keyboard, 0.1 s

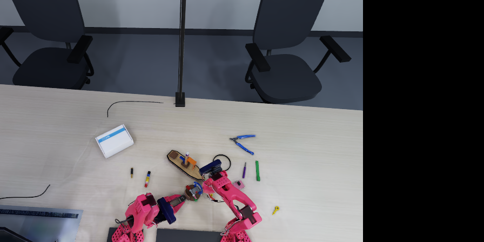R 140 840 249, 1 100 1, -100 1 -8, 11. L 18 860 226, 77 43 48, 53 0 -85, 19. Camera 878, 2 82 57, 100 -3 0

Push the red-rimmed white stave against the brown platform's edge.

R> r7 x1 L> x19
